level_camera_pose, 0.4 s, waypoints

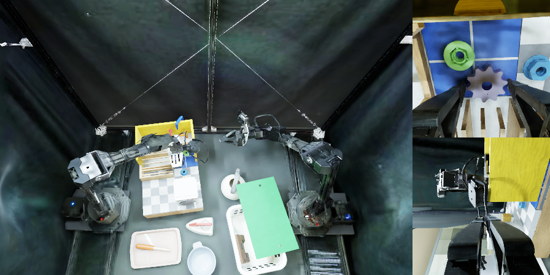R 74 1025 495, -99 -1 -15, -2 100 2, 0. L -130 1140 448, 12 99 2, 14 0 -99, 53. Camera 1244, 0 90 44, 100 0 0
R519756374401499485498600502000 L468785362512599502514500401053

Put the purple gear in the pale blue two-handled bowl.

R518757374401499485499600503000 L467773362512599501514500401012
